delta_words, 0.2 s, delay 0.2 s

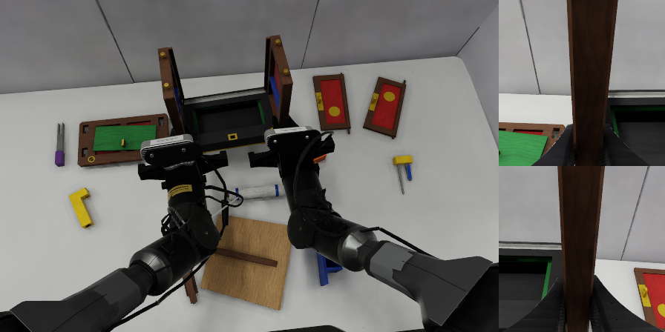R 62 598 324, -17 27 95, 98 -2 19, 16. L -117 593 296, -18 32 93, 98 2 18, 16. Camera 760, 0 93 37, 100 -1 0

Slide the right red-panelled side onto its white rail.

R left 4 up 5 away 19 tipaway 4 ccw 3 tipright 1 close 16 L right 2 down 2 tipnear 1 cw 1 close 16
